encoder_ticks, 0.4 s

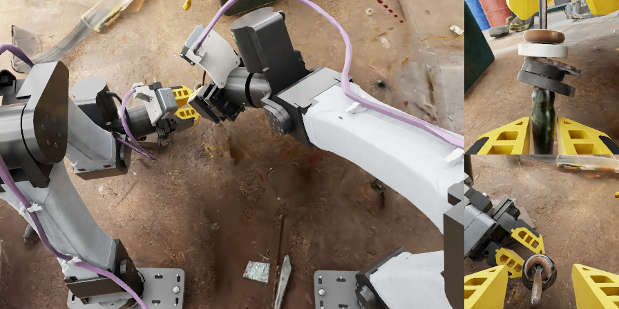R joints 34 87 53 -5 -19 -17, 321 70 167, 43 68 -60, 86 -51 4, 50. L joints 9 116 27 66 74 34, 332 100 84, 40 -91 -11, -90 -37 -21, 17. Camera -5 -12 683, 36 6 -93, 2 -100 -6
2439,3035,2649,1994,1835,1850,50,2151,3365,2357,2799,2890,2436,17

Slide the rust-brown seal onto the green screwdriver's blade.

2409,2977,2593,1983,1812,1830,50,2151,3365,2357,2799,2890,2436,0
